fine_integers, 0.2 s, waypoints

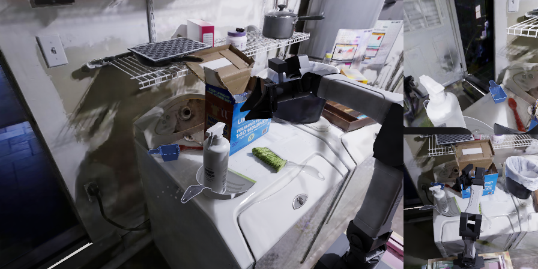R 431 35 254, 53 82 -22, 81 -56 -14, 69. Camera 17 535 610, 65 -50 -57, -61 -79 1
43135,3536,25408,-18529,-8420,-13731,6854

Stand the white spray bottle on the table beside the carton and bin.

41179,7062,25170,-17167,-11178,-13478,6902
